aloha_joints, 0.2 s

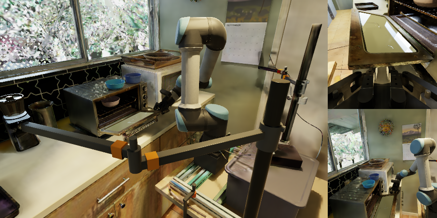R joints -223 -79 133 -103 -45 -141, 410 44 74, 14 84 -53, 99 -17 0, 22. Camera -422 823 642, 63 -65 -42, -72 -69 0
[-3.885, -1.380, 2.324, -1.798, -0.778, -2.457, 0.26]

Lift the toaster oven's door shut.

[-3.887, -1.430, 2.329, -1.780, -0.757, -2.423, 0.26]
